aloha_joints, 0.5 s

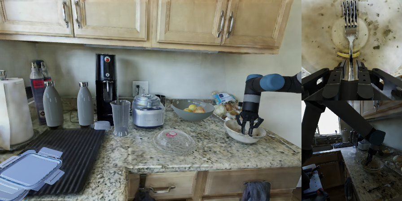R joints -209 -61 102 -112 -85 17, 533 -112 65, -23 23 -95, -73 -69 0, 22. Camera 106 666 431, 87 -41 -29, -41 -91 5
[-3.643, -1.065, 1.776, -1.962, -1.476, 0.296, 0.25]

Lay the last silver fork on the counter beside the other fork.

[-3.643, -1.062, 1.781, -1.969, -1.474, 0.295, 0.25]
